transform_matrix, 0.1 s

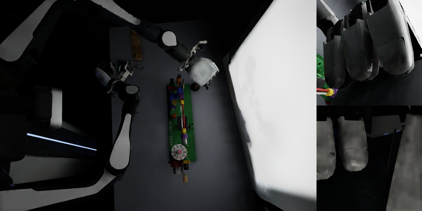R 215 329 75, 26 61 -75, 92 -38 1, 33, tips 33 101 70, 35 42 75, 22 72 5, 35 72 -11, 51 70 -24. L 585 211 145, -3 -2 -100, 65 -76 -1, 38, tips 36 -103 73, 37 -39 75, 19 -71 12, 34 -70 -2, 41 -78 -26. Camera 358 -130 866, 3 29 -96, 99 -11 0
right matrix: 0.279 0.925 0.258 0.215 0.696 -0.380 0.609 0.329 0.661 0.010 -0.750 0.075; gripper: 0.033; thumb: 0.033 0.101 0.070; index: 0.035 0.042 0.075; middle: 0.022 0.072 0.005; ring: 0.035 0.072 -0.011; little: 0.051 0.070 -0.024
left matrix: 0.756 0.654 -0.028 0.585 0.653 -0.757 -0.018 0.211 -0.033 -0.005 -0.999 0.145; gripper: 0.038; thumb: 0.036 -0.103 0.073; index: 0.037 -0.039 0.075; middle: 0.019 -0.071 0.012; ring: 0.034 -0.070 -0.002; little: 0.041 -0.078 -0.026

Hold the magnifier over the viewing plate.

right matrix: 0.279 0.929 0.245 0.210 0.695 -0.371 0.616 0.340 0.663 -0.002 -0.749 0.064; gripper: 0.029; thumb: 0.033 0.102 0.070; index: 0.035 0.042 0.076
left matrix: 0.756 0.654 -0.029 0.585 0.654 -0.757 -0.018 0.211 -0.034 -0.005 -0.999 0.145; gripper: 0.044; index: 0.037 -0.040 0.074
